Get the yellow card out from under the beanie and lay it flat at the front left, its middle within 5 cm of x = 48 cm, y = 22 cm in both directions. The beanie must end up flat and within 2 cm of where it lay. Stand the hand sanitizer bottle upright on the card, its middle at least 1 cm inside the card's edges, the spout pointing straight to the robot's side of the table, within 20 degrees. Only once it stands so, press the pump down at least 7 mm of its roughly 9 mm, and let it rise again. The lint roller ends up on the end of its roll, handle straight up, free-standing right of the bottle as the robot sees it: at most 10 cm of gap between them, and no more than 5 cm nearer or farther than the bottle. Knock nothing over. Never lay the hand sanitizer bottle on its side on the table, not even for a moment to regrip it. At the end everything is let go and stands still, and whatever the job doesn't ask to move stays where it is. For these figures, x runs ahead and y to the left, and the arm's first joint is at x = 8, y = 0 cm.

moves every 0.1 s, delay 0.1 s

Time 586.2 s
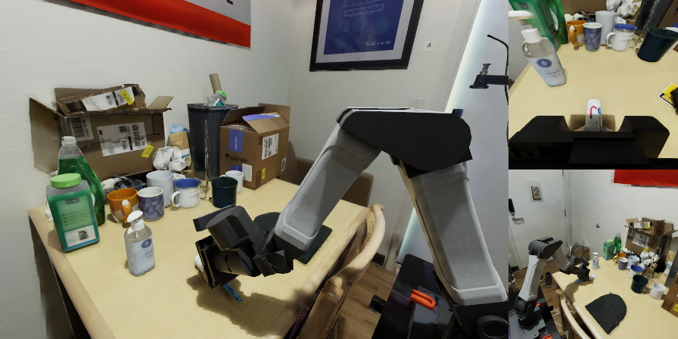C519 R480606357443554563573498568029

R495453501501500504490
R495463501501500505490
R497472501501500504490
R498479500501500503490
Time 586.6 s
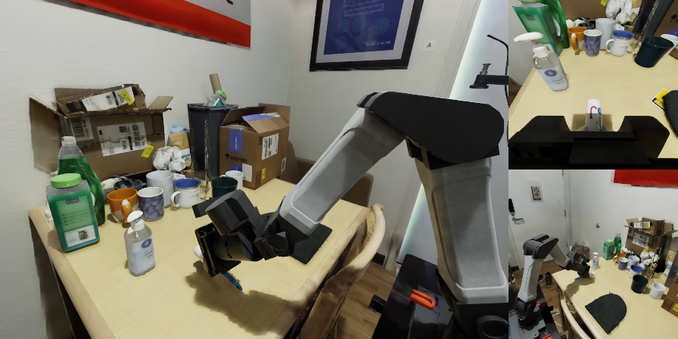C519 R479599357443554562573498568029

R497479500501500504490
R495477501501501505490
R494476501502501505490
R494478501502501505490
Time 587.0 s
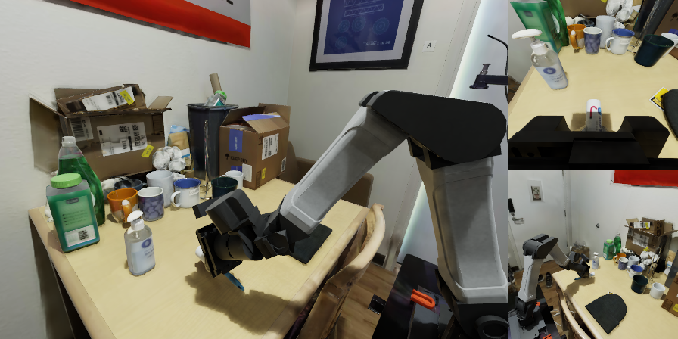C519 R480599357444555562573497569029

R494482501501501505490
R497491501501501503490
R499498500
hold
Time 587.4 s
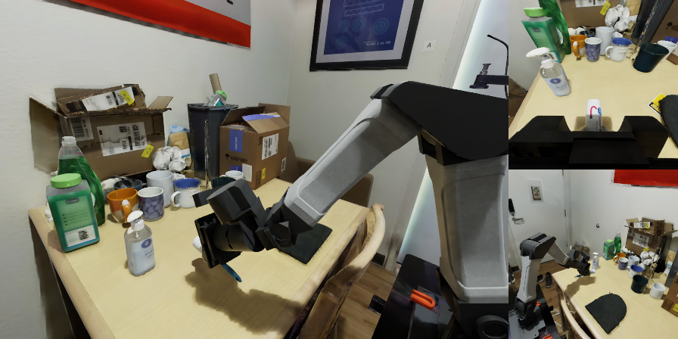C519 R478593357442552563573499569029

hold
R501502501
R501502501
hold
R501502500
hold
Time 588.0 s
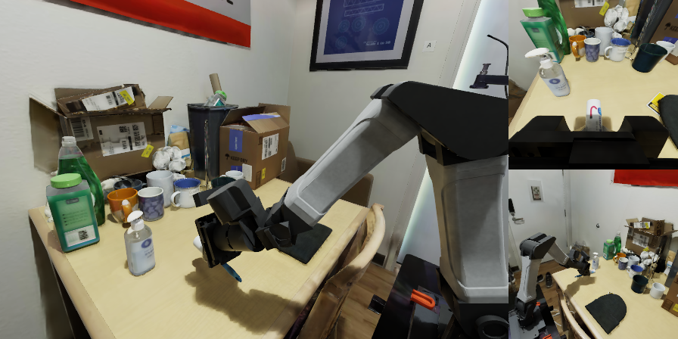C519 R479593357442552563573499568029

hold
R500502500
R503502499495502499490
R506502499490504498490
R509501497484506495490
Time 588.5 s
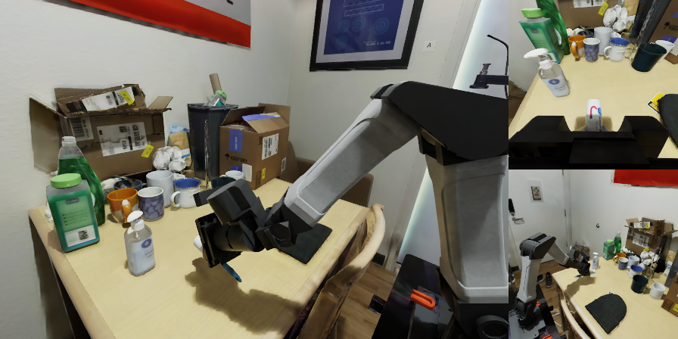C519 R479594357443552563574500567029

R512499496479508494490
R515498495475509494490
R519499491473509493490
R522501487471508492490
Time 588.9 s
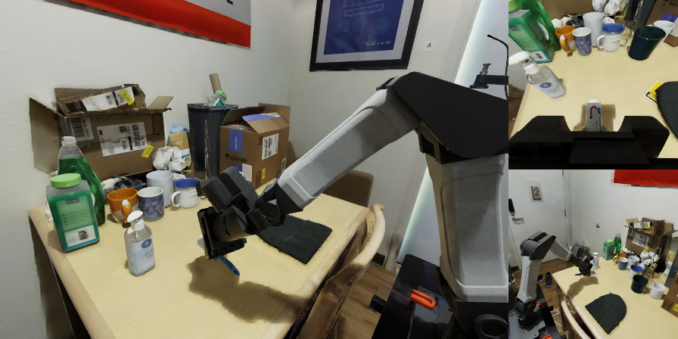C519 R480593359451564559581508559029

R523502484470508491490
R523501483470508491490
R523501482470509491490
R524503481469509490490
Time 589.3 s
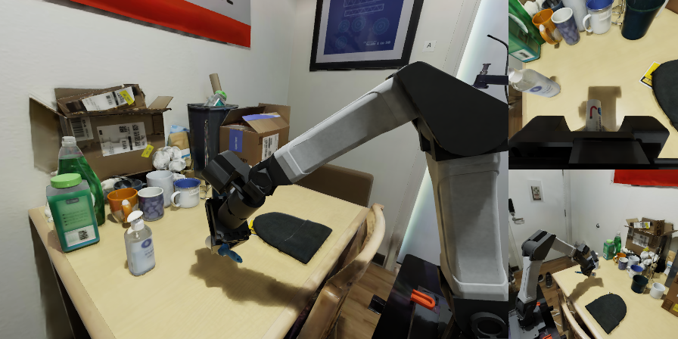C519 R484591358460578547587517547029

R525507479469509489490
R525511479468509488490
R526514477467509487490
R526514476466509487490
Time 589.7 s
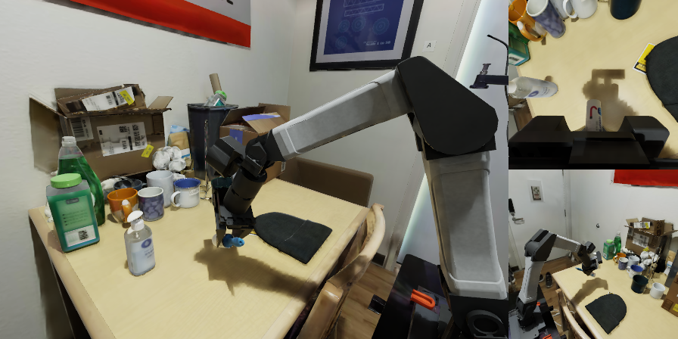C519 R488587358467589532592522532028

R525511476467510487490
R523508477467510488490
R522506477467510489490
R521506477467510489490
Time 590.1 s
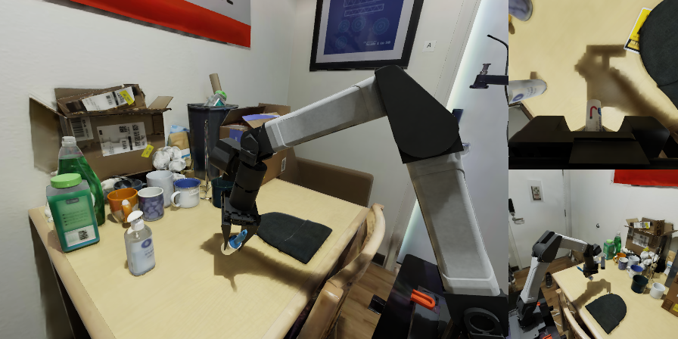C519 R492588356477597511596521516028

R520505477467510489490
R518505477467510489490
R517504477467511490490
R515504478467511490490
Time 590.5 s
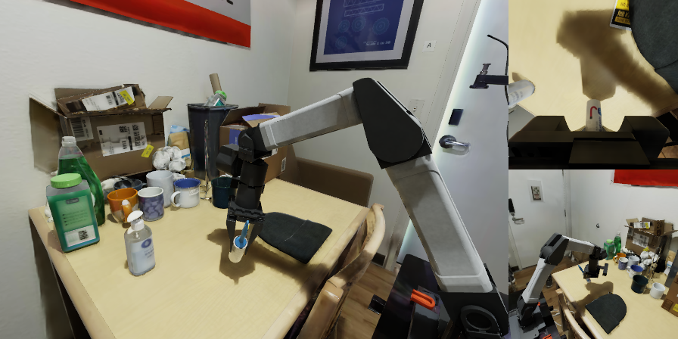C519 R496588354484598489599516501028

R514504480467512490490
R510505482470511491490
R508505482472510492490
R506506483477507494490
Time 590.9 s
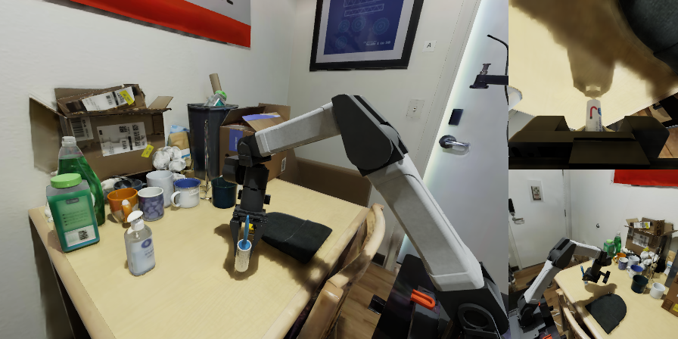C519 R498590352489594467599507488028

R504508485481506495490
R503509488486504497490
R502510491489503498490
R501510493491503498490
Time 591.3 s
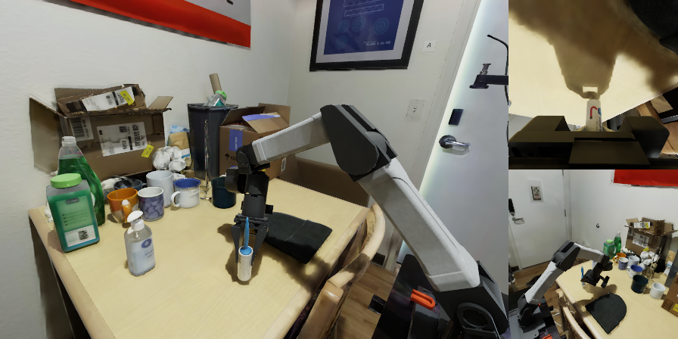C519 R499592350491590457599502483028

R502512494492502498490
R502513494493502499490
R502514494493502499490
R501513495494502499490
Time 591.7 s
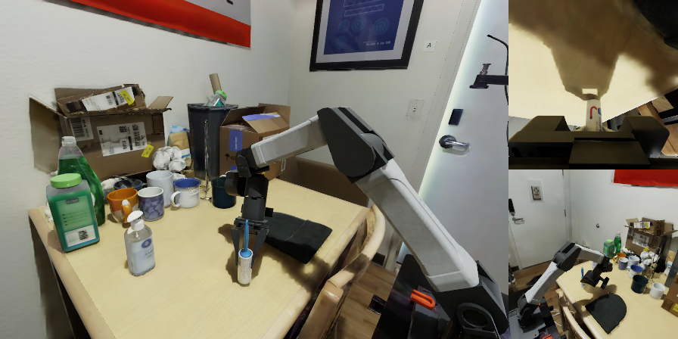C519 R499594349491589455598501482028

R502513494493502499490
R503512494493502499490
R503511494493502499490
R503510494493502499490
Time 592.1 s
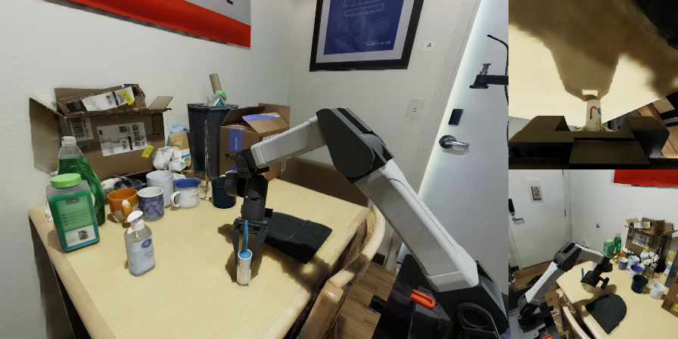C519 R499594350491589455598501482028

R503510493493502499538
R503510494494501499538
R502506495496501499536
R500502498499500500515
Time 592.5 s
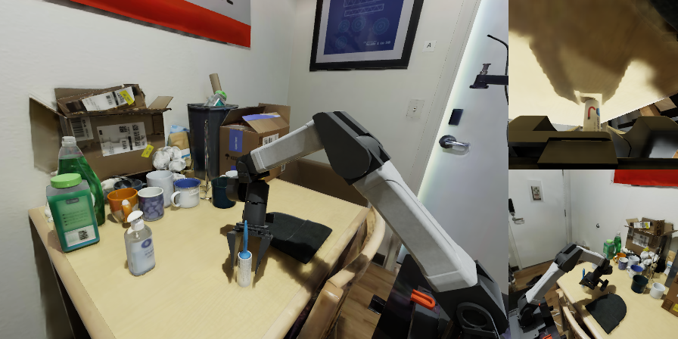C519 R500597348491587451598499481060

hold
hold
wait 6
R503500511506499501500
R505500522511498502500
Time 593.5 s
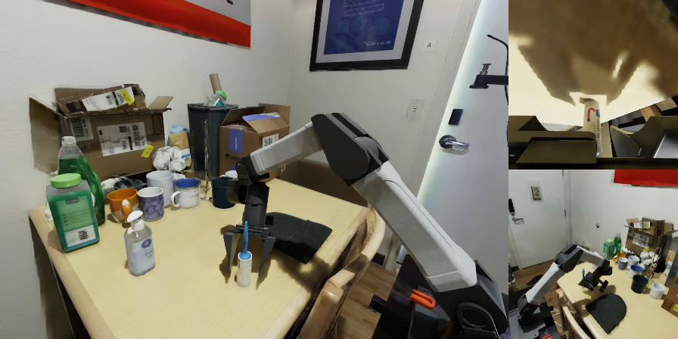C519 R500597348491586450598499480066

R507501536518497503500
R509500547524495504500
R509497550528493504500
R507494549531492505500
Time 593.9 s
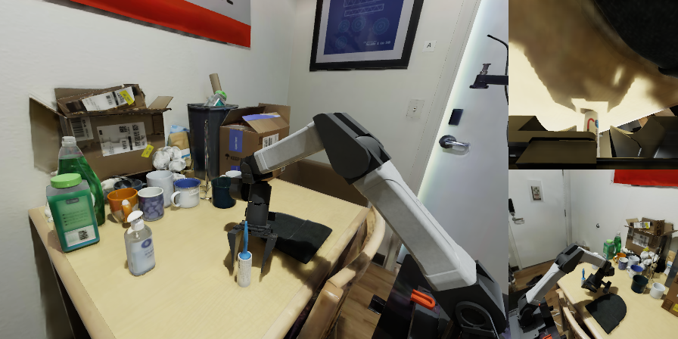C519 R502601356491591460598502481066

R505491546532491505500
R503492544533490504500
R501492544533490503500
R500492543533490502500
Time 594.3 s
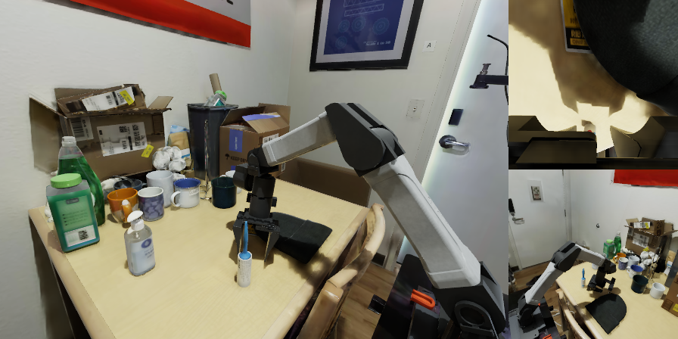C519 R504601366490598484599509489066

R499491542533490502487
R497489541533489501487
R495486540533489501484
R492484539533488501491
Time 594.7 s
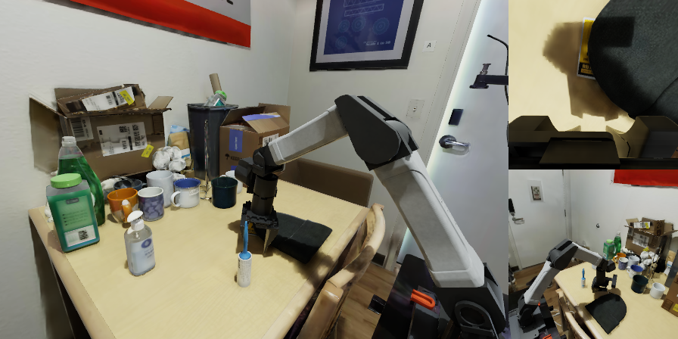C519 R506603376490599509600510499048

R492483538533489500481
R492482539533489500494
R491481539533489499480
R491479539533489499494
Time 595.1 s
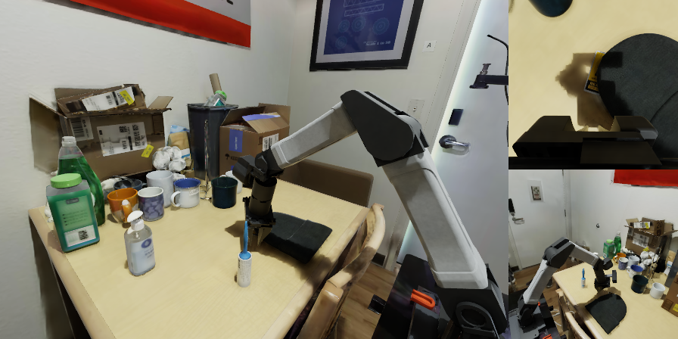C519 R506604384490594532599507512021

R491477538533490499484
R491476536530491500500
R491475532527493500500
R490474529523494500500
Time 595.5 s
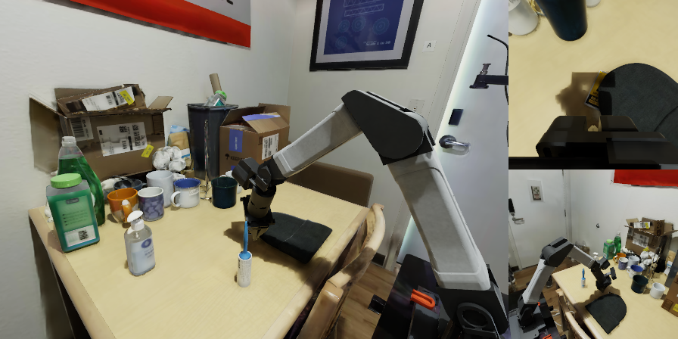C519 R506605391488584553597500522001

R491474525520495500496
R491475522518495501500
R493477518517496500500
R494478516516496500500
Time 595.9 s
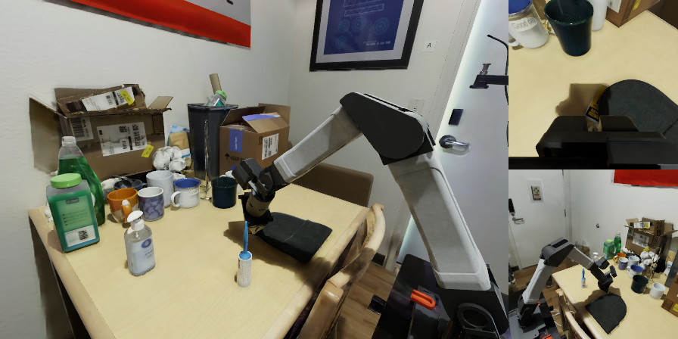C519 R505604397486576564596495526000

R494477515515496500500
R493477513512497500500
R494478510510498501500
R494479507508498501500
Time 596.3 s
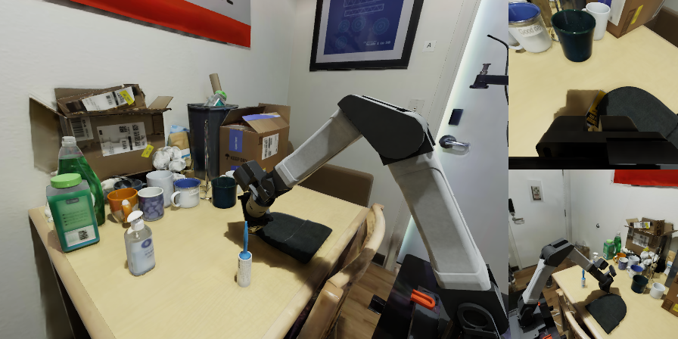C519 R505604400485570570596492528000

R495481505506498501500
R496482503505499500500
R496482503505499501500
R496483502504499501500
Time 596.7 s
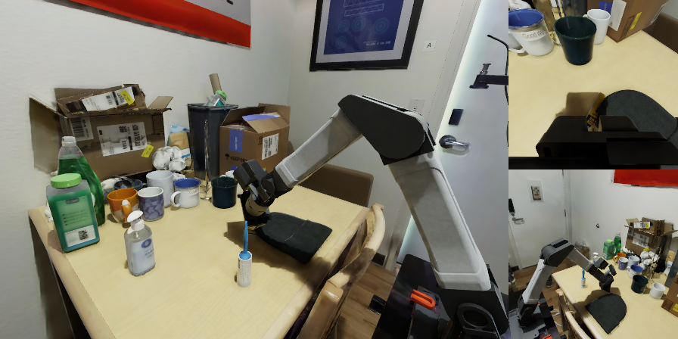C519 R504602401485568572595491529000

R497487502503500501500
R499494501
hold
R501503500
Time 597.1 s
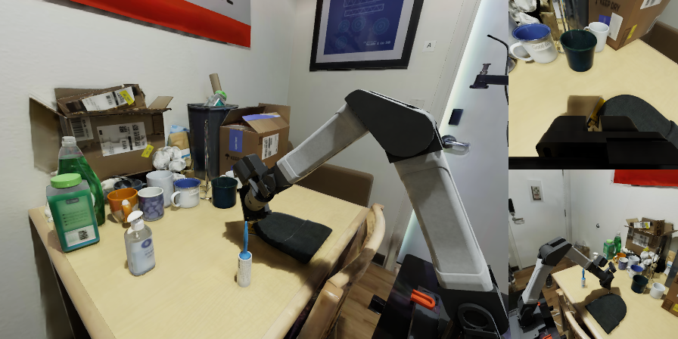C519 R503598402483565574595491529000

R501503500
R500503499
R500503499
R501503499
R500503499
R500503500
R500502500
R500502499
R498511503
R497518505
R496520506
R496521507
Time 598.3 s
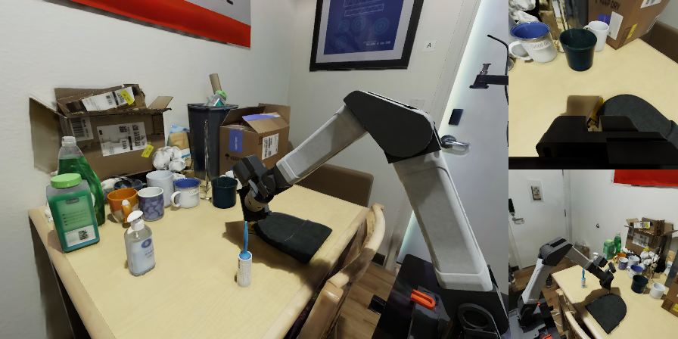C519 R503600401484566574595490529000

R495518508
R493510509
R493510508
R494510508
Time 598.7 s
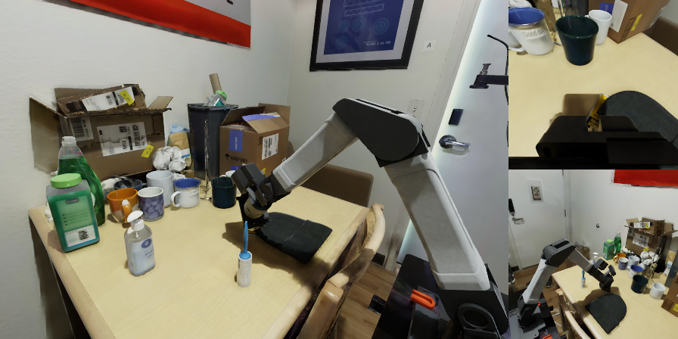C519 R503605401485567573595489529000

R495511508
R496513507
R496514506
R497514505
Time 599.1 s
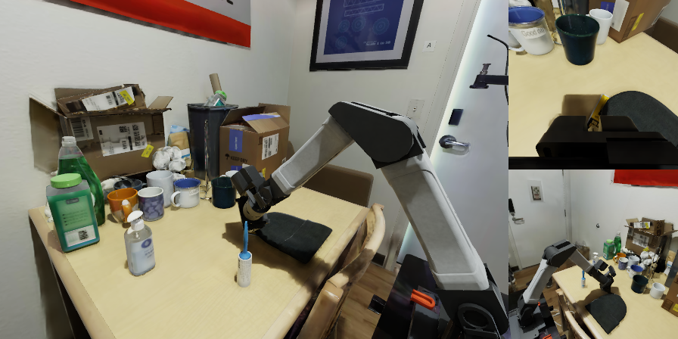C519 R503606402484566574595490529000

R497512505
R498512504
R499512503
R499512503
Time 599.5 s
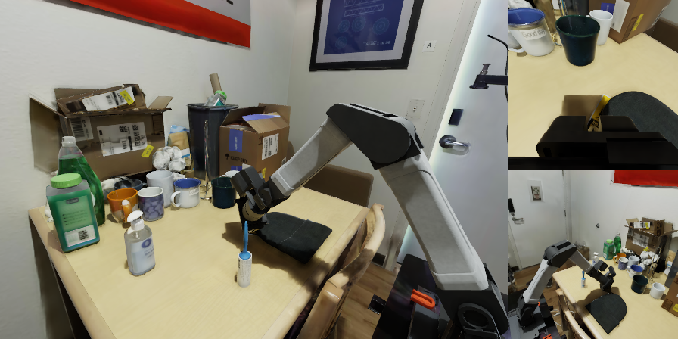C519 R502607403484565574595491529000

R500512503
R500512503
R500512501
R501511499
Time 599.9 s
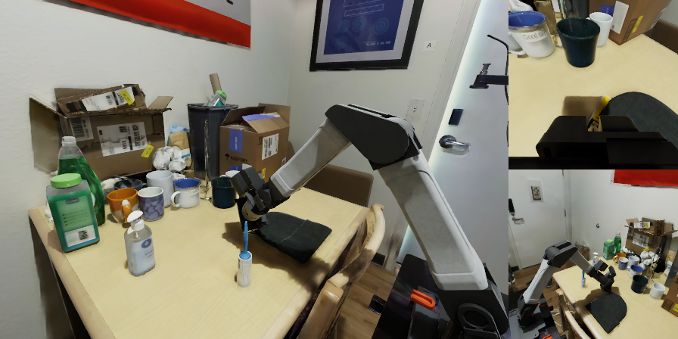C519 R501607404483564575595491529000

R502511498497499498500
R502511497497499498500
R503511496497499498500
R504511495497499498500
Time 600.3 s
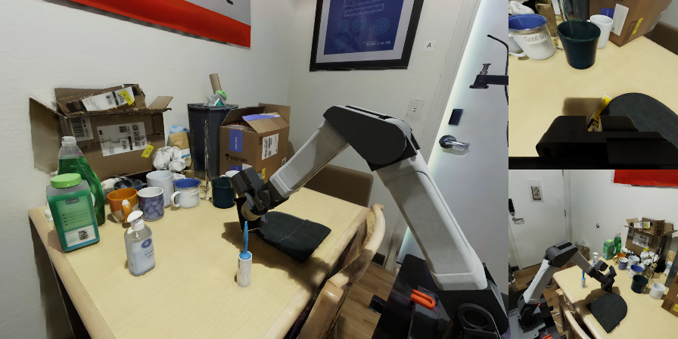C519 R501607404483563576595491528000

R504511495497499498500
R504511495497499498500
R500509494497499498500
R497507493497499498500
R495506492497499498514
R494506492496500498507
R493505490496499498516
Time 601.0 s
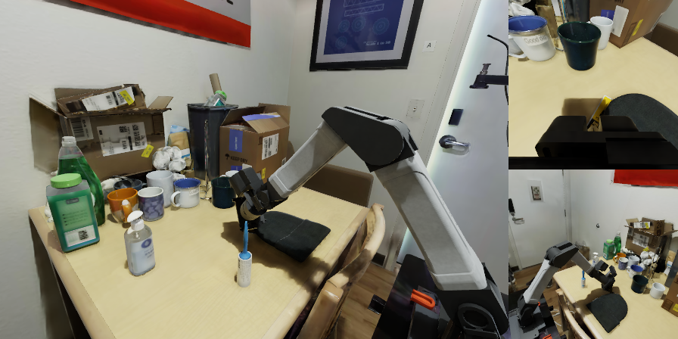C519 R500607405483562577596491528005

R491506487496499498506
R493506486495499498526
R490506484495499498515
R487506482495498499525
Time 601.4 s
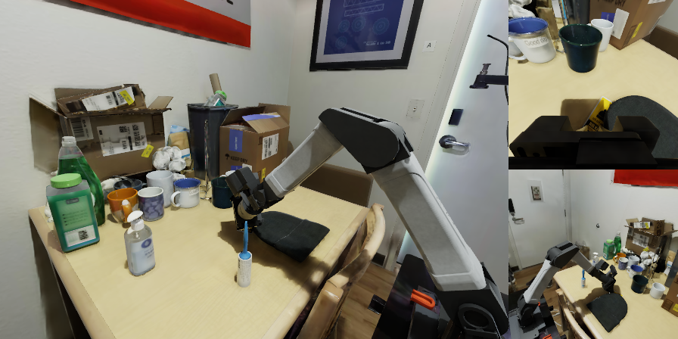C519 R498606406485561578596490527029

R486506480495498499514
R487506480494498499520
R488506480494498498510
R490506481494498498513
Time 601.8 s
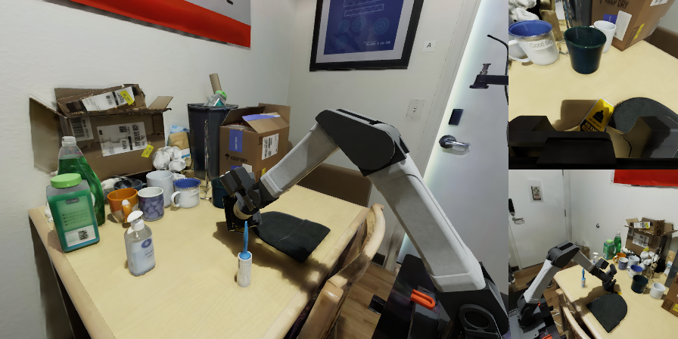C519 R495606406484561578596491527056

R493507481494498498500
R496506482494498497507
R497506483495498497500
R495498483495498497500
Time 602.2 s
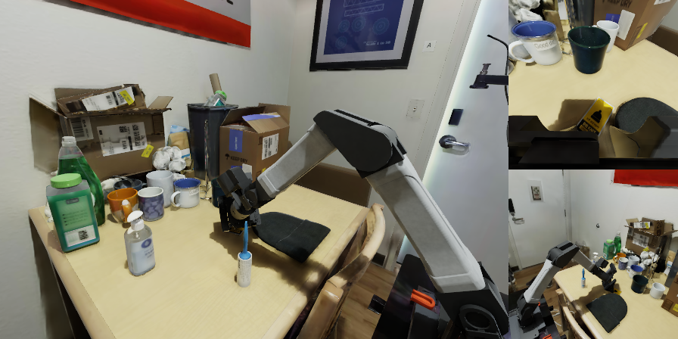C519 R493606405484561578596491527065

R492489484495498497500
R490481485495498497500
R489473487496498498500
R490470492
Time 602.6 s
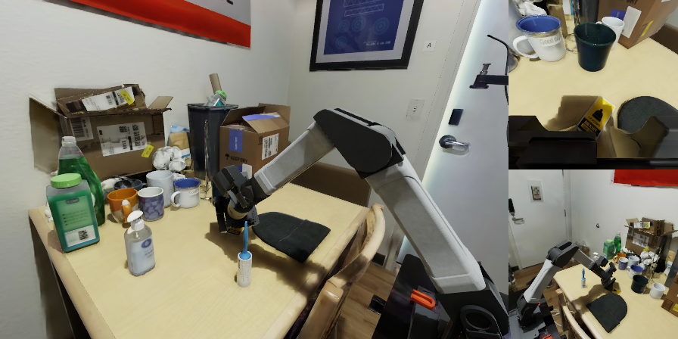C519 R491605402484564575595489529066

R492468496
R494472497
R495475497501501503500
R495476498501501504500
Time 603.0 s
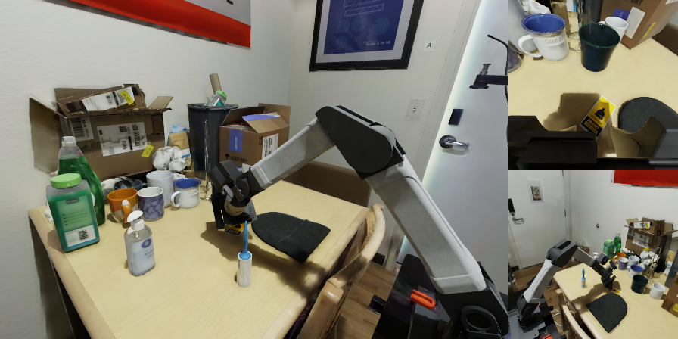C519 R490603401485567573594487530066

R493475498502501504500
R494475500502505505495
R495474502502510506495
R498475505502516507488
